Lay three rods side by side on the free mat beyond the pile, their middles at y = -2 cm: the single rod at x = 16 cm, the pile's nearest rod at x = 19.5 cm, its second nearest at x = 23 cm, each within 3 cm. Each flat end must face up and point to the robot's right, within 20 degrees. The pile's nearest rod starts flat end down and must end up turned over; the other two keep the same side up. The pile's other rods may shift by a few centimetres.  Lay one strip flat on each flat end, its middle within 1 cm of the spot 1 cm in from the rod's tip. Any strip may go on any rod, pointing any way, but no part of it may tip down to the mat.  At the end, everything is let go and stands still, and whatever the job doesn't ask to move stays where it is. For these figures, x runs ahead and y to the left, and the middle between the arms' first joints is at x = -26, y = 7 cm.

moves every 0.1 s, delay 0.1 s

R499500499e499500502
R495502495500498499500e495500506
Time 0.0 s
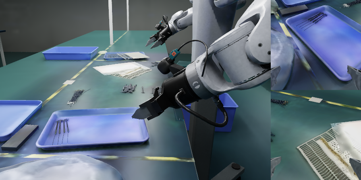C520 R518560599423558475469500595082e634492590 L503562377435560546555496584082e592471381

R489504488499495498500e489500513
R484506482499493497500e483500519
R479507477500491496500e477500523
R477508470500489495500e471500527
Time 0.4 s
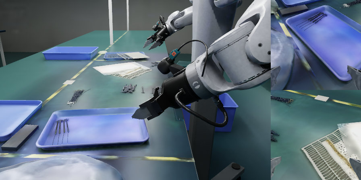C520 R513562594427561470463502593082e629492595 L503562377435560546555496584082e592471381

R475509464500487495500e464499529
R475510459501485494500e457498531
R477512455502483492500e450497530
R479513452503482492500e444495528
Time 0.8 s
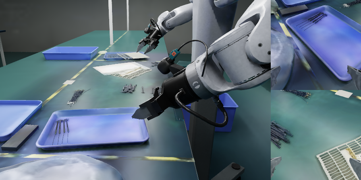C520 R506566582436566460450505587082e617491605 L503562377435560546555496584082e592471381

R482514450505482492500e439493524
R487515448507481491500e435492520
R492516448508479491500e431491514
R496515449509478492500e429489508
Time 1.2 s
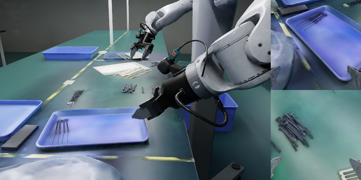C520 R499572562459577452430507571082e591488615 L503562377435560546555496584082e592471381

R501518453511479491500e429488500
R505518457513479492500e429486494
R505515464515479494500e431483487
R507514468515480495500e435484481
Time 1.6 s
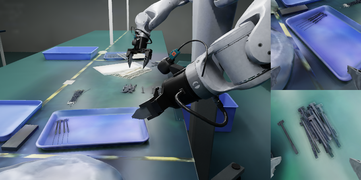C520 R500579546480587456416507553082e567485615 L503562377435560546555496584082e592471381

R510514473515480496500e439484476
R510513478515481497500e444484471
R509511484515482498500e450485468
R508510488515483498500e456486467
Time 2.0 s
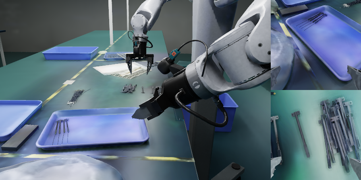C520 R504585535496596474404504528082e542478605 L503562377435560546555496584082e592471381

R507508491514485499500e462488467
R505507493512486500500e469489469
R504505495511488501500e475491472
R502503497509491501500e481493477
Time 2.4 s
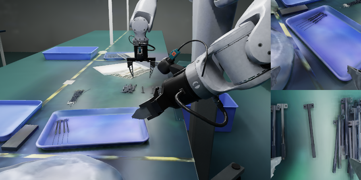C520 R506588533500600492400501510082e528474594 L503562377435560546555496584082e592471381

R502502498506493500500e487495483
R501501499504496500500e492496489
R500501500e497498495
hold
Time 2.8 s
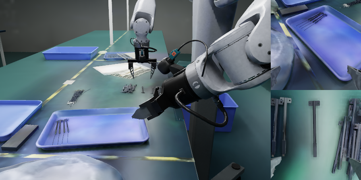C520 R507589532501600500400501502082e523472588 L503562377435560546555496584082e592471381

hold
hold
hold
R500503499500500500460
R501506498500499500460
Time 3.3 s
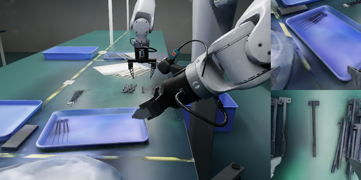C520 R507589532500600500400500502076e523472587 L503562377435560546555496584082e592471381

R502507497500499500460
R502507496500499500462e493496489
R502506496500500500474e492494487
R500505498500499500489
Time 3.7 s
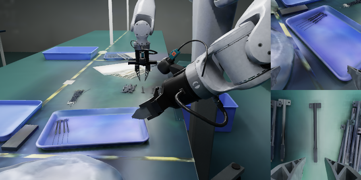C520 R508592531500600500400500501018e521472585 L503562377435560546555496584082e592471381

R499504498
R500504498
R502505498
R501505497e494497490
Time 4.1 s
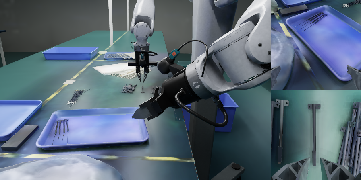C520 R507594530500600500400500501012e519472582 L503562377435560546555496584082e592471381

R501504497e494495488
R500503499
R499502499
R500503498
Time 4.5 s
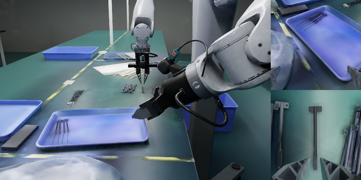C520 R508595529500600500400500500012e518471579 L503562377435560546555496584082e592471381

R501504498
R502504497
R501504497500499500500e496499492
R501504497e495498491
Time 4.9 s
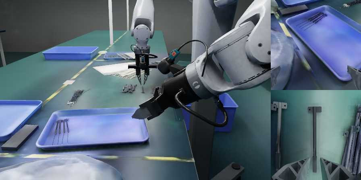C520 R508597529500600500400500500012e517472579 L503562377435560546555496584082e592471381

R500503499
hold
hold
hold
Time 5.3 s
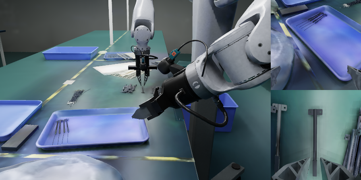C520 R508597528500600500400500500012e516472576 L503562377435560546555496584082e592471381

hold
R501503500
R501507500
R501509500
R501510499
R501508499
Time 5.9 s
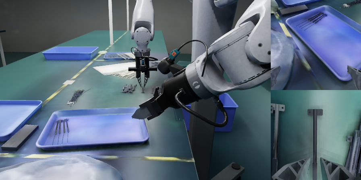C520 R508600528500600500400500500012e516474576 L503562377435560546555496584082e592471381

R502506500
R501503500500500500489
R500501500500500500489
hold
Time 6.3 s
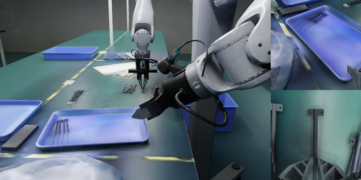C520 R508602528500600500400500500004e515475576 L503562377435560546555496584082e592471381

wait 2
R500491500
R500482500
R488467499500505500498
R476457499500510501498
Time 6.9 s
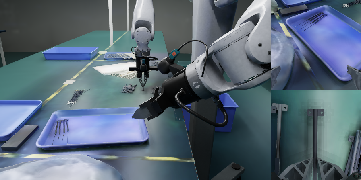C520 R508597528501600500400501501004e516472576 L503562377435560546555496584082e592471381

R478470499499507502498
R489488499e503488498
R499498500e499494495
R499499501
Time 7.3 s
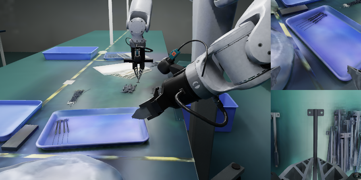C520 R503588528501600499400501509004e518466578 L503562377435560546555496584082e592471381

hold
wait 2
R496501501e498499496
R487507503501502499498e494500489
R474513506501503498498e489502479
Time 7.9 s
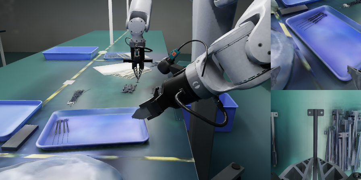C520 R502588528500600499400500508004e518465577 L503562377435560546555496584082e592471381

R463517507501502498498e486504470
R455516508e485505465
R450512505501499501498e486506463
R451507502501498502498e489506465
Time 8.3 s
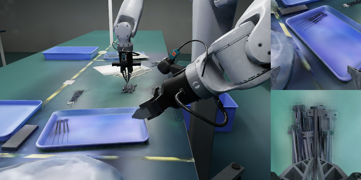C520 R488594530503600499401503512004e514466567 L503562377435560546555496584082e592471381

R459502499501497502498e492506471
R474500497501497502498e495504481
R490501498e498502491
R500502499
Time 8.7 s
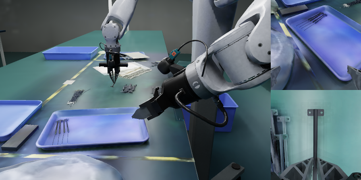C520 R472594530499600500400499509004e511467556 L503562377435560546555496584082e592471381

R502502500
R502501500
R502501500
R502501500
hold
R501506500
R501512500
R501515500
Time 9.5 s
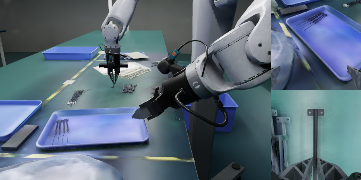C520 R472596530500600500400500508004e510469555 L503562377435560546555496584082e592471381

R500515500
R500511500
R500507500
R499503500500500500514
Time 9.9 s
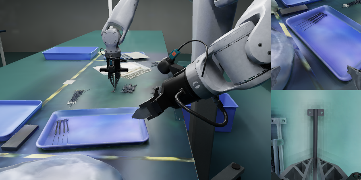C520 R472601530500600500400500509004e509473554 L503562377435560546555496584082e592471381

R498501500500500500507
hold
hold
hold
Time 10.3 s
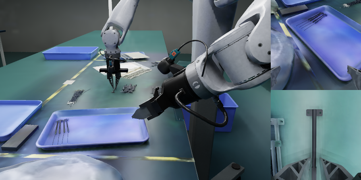C520 R472601530500600500400500509010e509473554 L503562377435560546555496584082e592471381

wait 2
R500491501
R500482500
R508466505500502501500
R518455509500503501500
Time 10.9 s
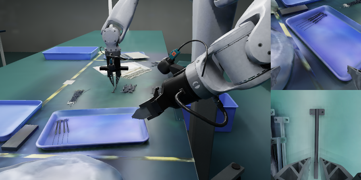C520 R473599530501600500400501508010e510471554 L503562377435560546555496584082e592471381

R511468507
R500486502
R498497500
hold
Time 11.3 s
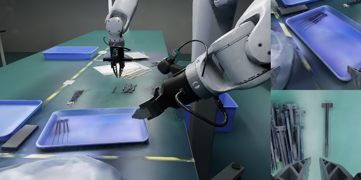C520 R477588532500600501401500511010e513460559 L503562377435560546555496584082e592471381

hold
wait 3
R511508507e501502506
R538525521e502505518
R563536530e504509526
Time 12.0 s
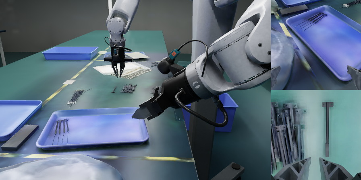C520 R479590534498600500401498511010e514460560 L503562377435560546555496584082e592471381

R563530525e504509523
R534514510e502505512
R509503502
hold
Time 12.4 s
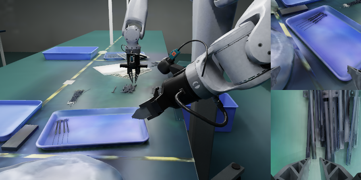C520 R497598541500600501401500511010e515463567 L503562377435560546555496584082e592471381

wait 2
R500503500
R500504500500499500500
R501504499
R501505499500498500500
R501505499
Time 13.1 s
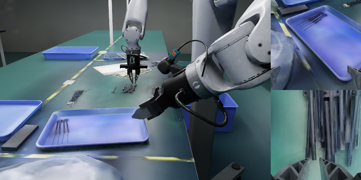C520 R497599541500600500401500510010e515464567 L503562377435560546555496584082e592471381

R501505500500498500500
R500505500
R501505501
R501504501
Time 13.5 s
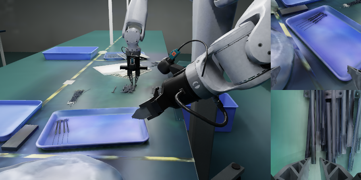C520 R497601541500600500400500508010e514465567 L503562377435560546555496584082e592471381

R501502501
hold
hold
hold
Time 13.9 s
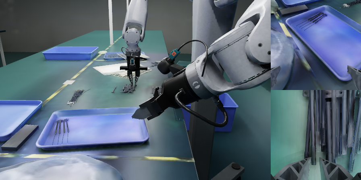C520 R497602541500600500400500508010e514465567 L503562377435560546555496584082e592471381

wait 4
R501500500500500500491
R501500500500500500491
R500491500
R500482500
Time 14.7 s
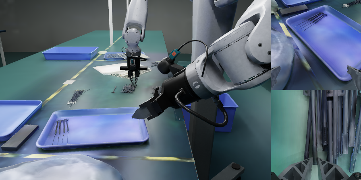C520 R497601541500600500400500508005e514464566 L503562377435560546555496584082e592471381

R488466497
R476456493
R478469494
R489488497
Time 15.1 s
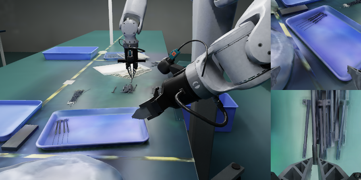C520 R493590540501600500400501508005e517457566 L503562377435560546555496584082e592471381

hold
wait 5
R496500500e499501500
R487504501500501500497e496506497
R475508502e492513493
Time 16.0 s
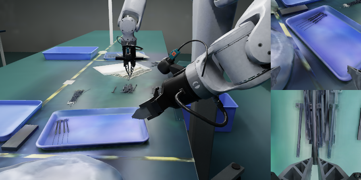C520 R490588540500600500400500508005e517456566 L503562377435560546555496584082e592471381

R466513503500501500497e489519490
R459515503e487525487
R457516502e486529485
R457515499e487531484
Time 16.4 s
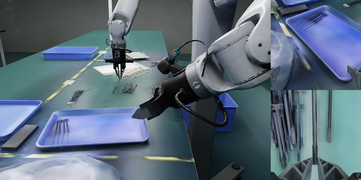C520 R478592540500600500400500510005e514461563 L503562377435560546555496584082e592471381

R460514497e489531484
R464512496e491530484
R471510494e493527486
R479508495500499500497e495521489
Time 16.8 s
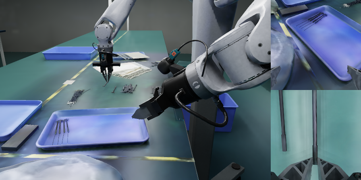C520 R460596539500600500400500510005e509473556 L503562377435560546555496584082e592471381

R488506496e497514493
R496503498e499507497
hold
hold
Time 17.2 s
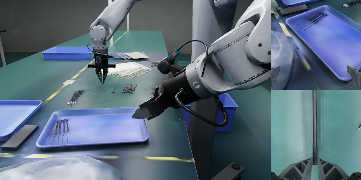C520 R456598538499600500400499509005e508478554 L503562377435560546555496584082e592471381

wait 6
R500503501
R500506501
R500507500
R500507500
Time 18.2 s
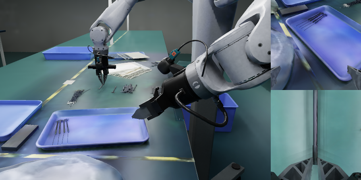C520 R456599538500600500400500509005e508479553 L503562377435560546555496584082e592471381

R499506500
R499505500
R499503500500499500514
R499501500500499500507
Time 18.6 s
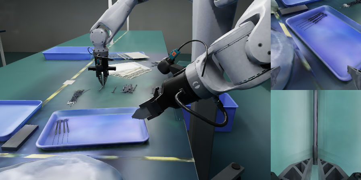C520 R456601538500600500400500509006e508481553 L503562377435560546555496584082e592471381

hold
hold
hold
hold
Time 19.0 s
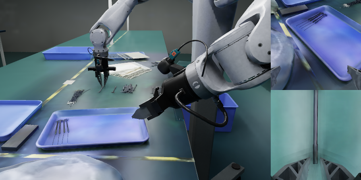C520 R456601538500600500400500508011e508481553 L503562377435560546555496584082e592471381

hold
R500491500
R500482500
R509466501500506501500
R520455503500511501500
R514467502499507501500
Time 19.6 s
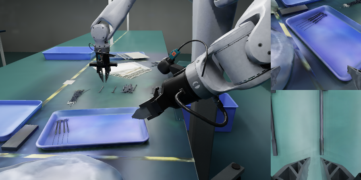C520 R460594538501600501401500513011e509474555 L503562377435560546555496584082e592471381

R502485501
R499498500
hold
hold
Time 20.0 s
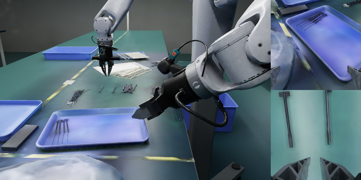C520 R462588539500600500401500517011e511466558 L503562377435560546555496584082e592471381

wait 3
R503501500e500500500
R513506499e501497502
R527511499e503495506
R541514500e504493509
R551514500e505491512
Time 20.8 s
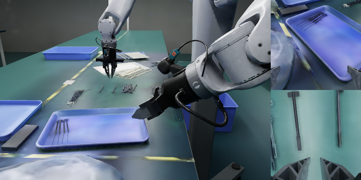C520 R468591538498600499402499517011e512465560 L503562377435560546555496584082e592471381

R557512500e506491512
R558508499e506491512
R553504499e506492511
R543501499e505494509
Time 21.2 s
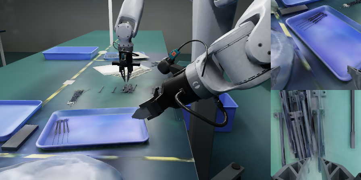C520 R489595537499600500402499517011e514462564 L503562377435560546555496584082e592471381

R528500500e503496505
R512499501e501498502
R503499501
hold
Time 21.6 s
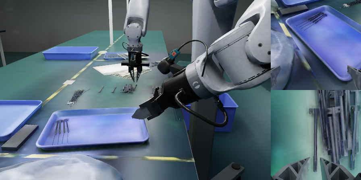C520 R498595537499600499402500517011e515460566 L503562377435560546555496584082e592471381

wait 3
R501507501
R501512501
R502516501
R502517500
